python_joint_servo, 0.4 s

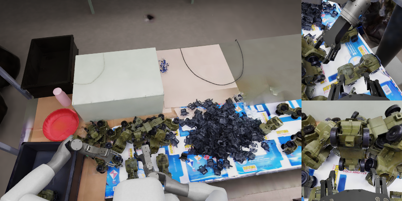R joints 15 25 -71 -114 56 17 -67, 370 22 148, 80 23 -56, 23 -97 -6, 72. L joints -91 67 120 -97 -51 -17 -65, 304 162 218, -26 -78 -57, -95 31 0, 42. Camera 45 -25 1352, 49 -3 -87, -8 -100 -1
right.servo_j([0.261, 0.440, -1.240, -1.996, 0.977, 0.301, -1.162])
right.gripper.move(0.072)
left.servo_j([-1.590, 1.178, 2.087, -1.686, -0.891, -0.292, -1.132])
left.gripper.move(0.042)

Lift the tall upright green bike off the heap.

right.servo_j([0.294, 0.351, -1.177, -1.827, 0.955, 0.321, -1.056])
left.gripper.move(0.044)
